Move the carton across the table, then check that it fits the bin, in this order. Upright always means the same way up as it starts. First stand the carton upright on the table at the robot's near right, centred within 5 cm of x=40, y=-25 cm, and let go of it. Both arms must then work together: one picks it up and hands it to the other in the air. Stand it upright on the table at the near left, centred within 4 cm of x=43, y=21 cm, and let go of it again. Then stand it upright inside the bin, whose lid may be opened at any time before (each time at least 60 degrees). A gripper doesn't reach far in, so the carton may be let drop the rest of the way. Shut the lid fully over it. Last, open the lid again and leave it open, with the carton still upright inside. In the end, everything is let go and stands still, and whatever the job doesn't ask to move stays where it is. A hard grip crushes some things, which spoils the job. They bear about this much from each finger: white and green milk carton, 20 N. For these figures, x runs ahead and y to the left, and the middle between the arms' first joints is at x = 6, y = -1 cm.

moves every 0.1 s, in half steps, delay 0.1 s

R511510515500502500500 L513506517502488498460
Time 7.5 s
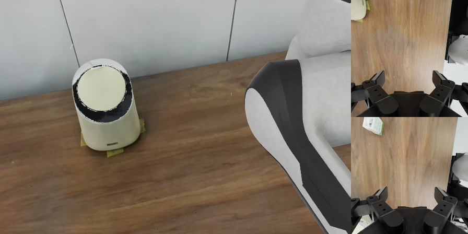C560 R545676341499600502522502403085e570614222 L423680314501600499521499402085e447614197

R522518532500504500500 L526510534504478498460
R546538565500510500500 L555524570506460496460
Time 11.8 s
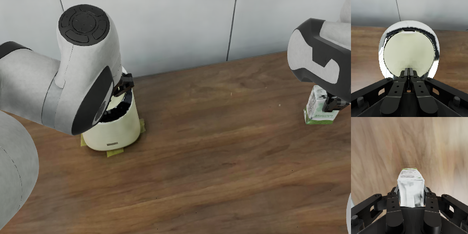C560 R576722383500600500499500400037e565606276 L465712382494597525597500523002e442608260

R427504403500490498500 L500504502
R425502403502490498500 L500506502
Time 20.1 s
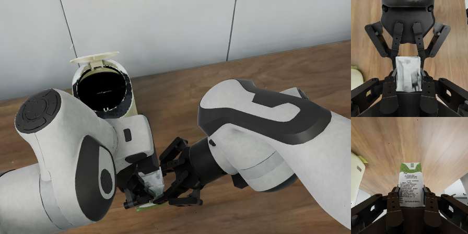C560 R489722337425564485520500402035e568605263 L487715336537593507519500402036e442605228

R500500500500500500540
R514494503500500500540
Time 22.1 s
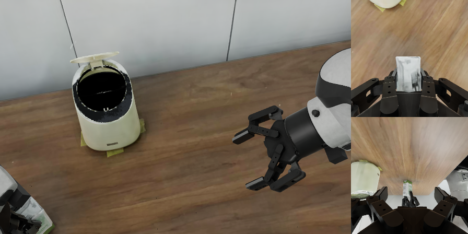C560 R528707342424564486519500402085e579607247 L430732327526593527572500431036e439606221

hold
hold
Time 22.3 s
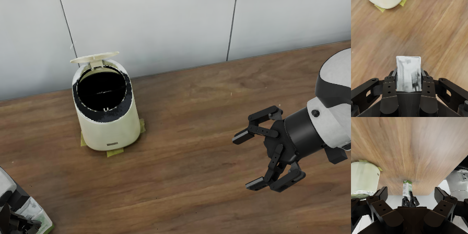C560 R528707342424564485519500402085e579607247 L430732327526593527572500431036e439606221

hold
hold
L500502500500500500540
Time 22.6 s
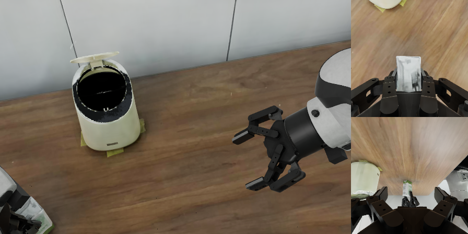C560 R528707342425564485519500402085e579607247 L430732327526593527572500431036e439606221

L500502500500500500540
L500502500500500500540
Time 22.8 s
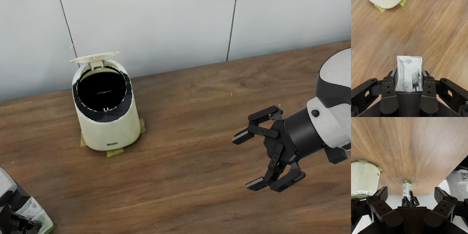C560 R528707342425564485519500402085e579607247 L430733327526593527572500431047e439606221

L500502500500500500538
L502494502500500500530
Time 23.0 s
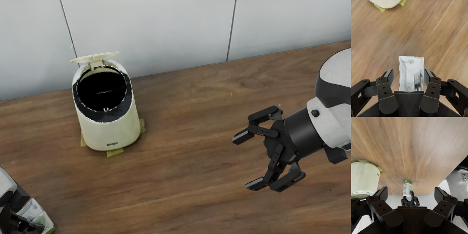C560 R528707342425564486519500402085e579607247 L430733327526593527572500431064e439606221

L504486502500500500521
L504482502500500500513
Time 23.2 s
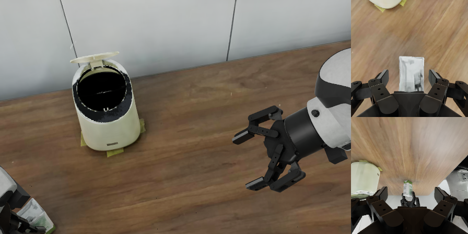C560 R528707342425564486519500402085e579607247 L430732328526592528572500431081e439606221

L502484498
L498492498
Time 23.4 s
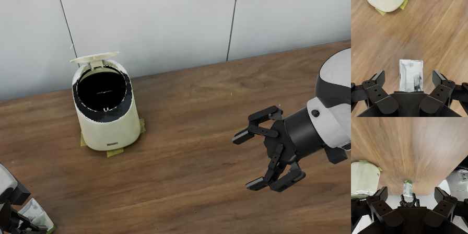C560 R528707342425564486519500402085e579607247 L430730328526592528572500431085e439606219

hold
hold
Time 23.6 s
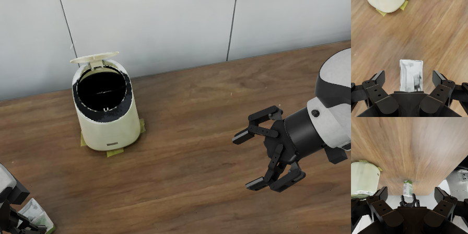C560 R528707342425564486519500402085e579607247 L430730328526592528572500431085e440606219

hold
L500502494498502502460
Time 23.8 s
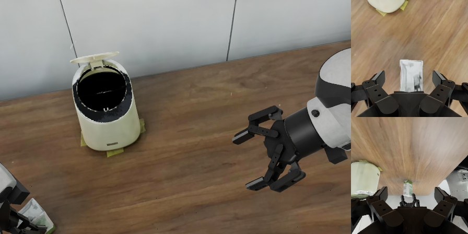C560 R528707342425564486519500402085e579607247 L430730328526592528572500431085e440606219

L503502492498506500460
L502500494500504500460
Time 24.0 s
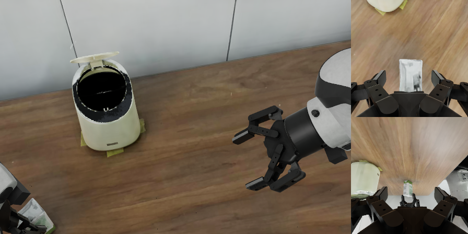C560 R528707342425564486519500402085e579607247 L431730327526593526571500429072e440606219

L500500498500500500464
L500500500500500500473
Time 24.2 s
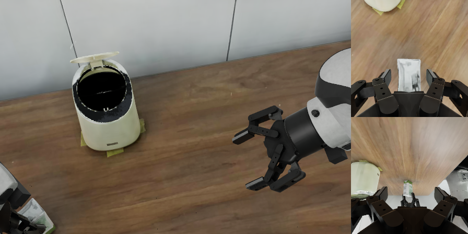C560 R528707342425564486519500402085e579607247 L431730327527593526571500429055e440606219

L500502498500500500482
L500474500502496500490
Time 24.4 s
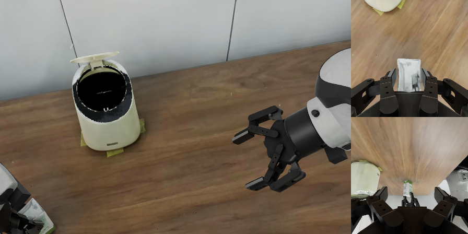C560 R528707342425564486519500402085e579607247 L431730327527593526571500429037e440606218

L500448500504490498500
L508410507508476499500
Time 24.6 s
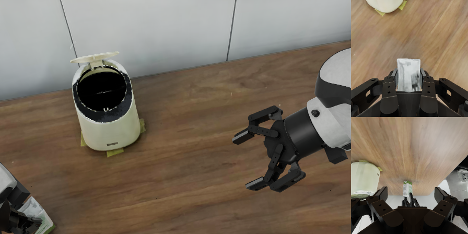C560 R528707342425564486519500402085e579607247 L431725328526592529573501432036e442608213

L513396511510466497500
L540412537512464499500
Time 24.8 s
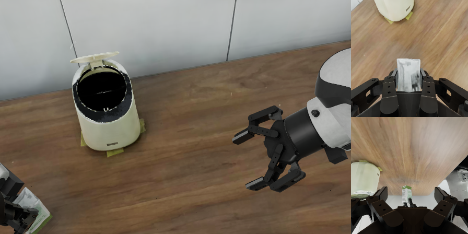C560 R528707342425564486519500402085e579607247 L432714330523590536581502442036e445611204

L558434560512464497500
L574452583512462497500e530488534
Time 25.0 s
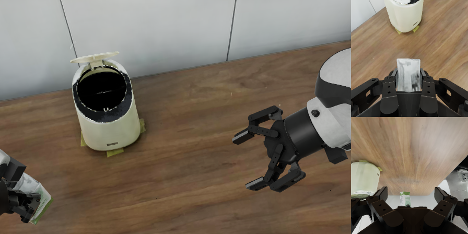C560 R528707342425564486519500402085e579607247 L437706335519588543588504453036e449612201

L578452590512464497500e537486547
L574450587512464497500
